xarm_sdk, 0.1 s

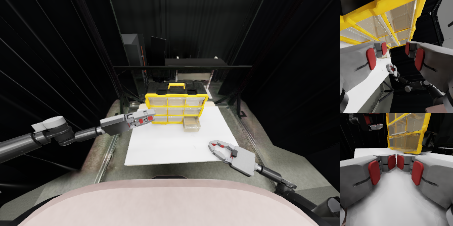R 361 -287 19, 56 82 -8, 83 -56 -1, 10. L 459 98 223, 43 -90 -9, -24 -21 95, 61. Base. Camera 78 -1 675, 66 -1 -75, -1 -100 0
right.set_servo_cartesian([360.6, -287.0, 18.6, -174.2, -85.4, 50.0])
right.set_gripper_position(77)
left.set_servo_cartesian([459.1, 98.3, 222.9, 95.2, -17.6, 24.3])
left.set_gripper_position(485)
base.move(0.0, 0.0, 0.0)

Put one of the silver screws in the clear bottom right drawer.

right.set_servo_cartesian([360.7, -287.1, 18.6, -174.3, -85.3, 50.1])
left.set_servo_cartesian([459.1, 98.4, 222.9, 95.2, -17.6, 24.4])
left.set_gripper_position(484)
